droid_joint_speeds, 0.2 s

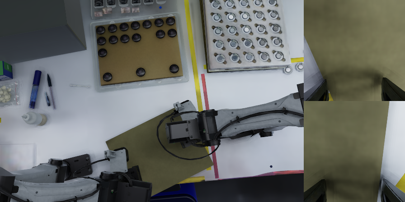R joints 84 83 37 -38 -1 73, 20 -111 16, -1 10 -99, 20 -97 -10, 60. L joints -111 83 36 -36 -3 -113, -74 120 17, 0 -13 -99, 4 -99 13, 59. Camera 11 -6 870, 17 -1 -99, -24 -97 -3

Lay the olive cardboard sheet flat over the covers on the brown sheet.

[0.00, 0.00, 0.00, -0.01, 0.00, 0.00, 0.39, 0.00, -0.02, -0.02, 0.00, 0.00, 0.00, 0.39]
